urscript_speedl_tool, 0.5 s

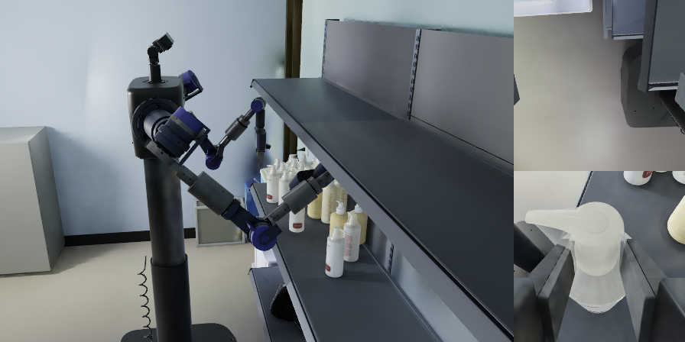R 164 688 1631, -30 70 64, 91 1 41, 25. L 14 773 2259, -1 100 -1, 10 -1 -99, 90. Camera 870, 0 34 94, 100 0 0

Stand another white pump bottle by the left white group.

speedl(in_tool([0.193, -0.013, 0.199, -0.10, -0.01, 0.09]), a=5) # right
rq_move(255) # right
speedl(in_tool([0.000, 0.000, 0.000, 0.00, 0.00, 0.00]), a=5) # left
rq_move(1) # left
